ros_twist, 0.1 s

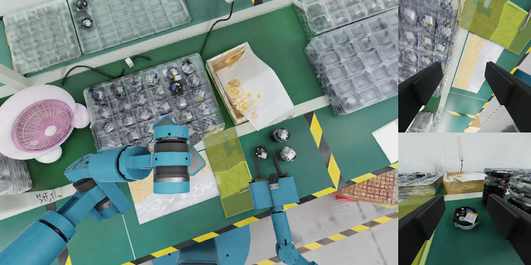R 388 -222 57, 98 17 -14, 17 -99 0, 57. L 396 49 203, -1 0 -100, -77 -64 1, 59. Camera 338 5 873, 17 0 -99, 2 -100 0

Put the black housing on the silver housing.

right_twist: {linear: {x: -0.088, y: -0.017, z: 0.084}, angular: {x: -0.02, y: -0.01, z: 0.01}}
right_gripper: {position: 0.056}
left_twist: {linear: {x: 0.000, y: 0.000, z: 0.000}, angular: {x: 0.00, y: 0.00, z: 0.00}}
left_gripper: {position: 0.060}
